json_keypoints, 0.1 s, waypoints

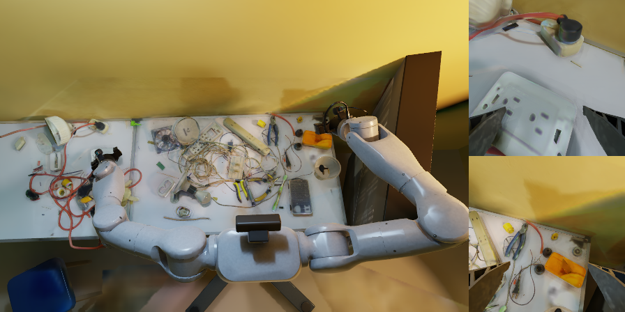R 459 -300 325, 55 15 -82, 25 -97 -1, 82. L 459 666 39, 62 41 -67, 55 -83 0, 82. Camera 7 51 1341, 31 0 -95, -3 -100 -2
{"right": {"points": [393.0, -317.5, 423.7, 445.7, -250.3, 325.2, 471.3, -349.0, 324.3]}, "left": {"points": [385.5, 616.8, 120.1, 487.8, 623.2, 39.4, 431.0, 708.4, 39.1]}}

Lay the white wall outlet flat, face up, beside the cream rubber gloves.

{"left": {"points": [385.4, 602.4, 117.1, 486.4, 589.2, 35.6, 446.4, 683.3, 34.9]}}
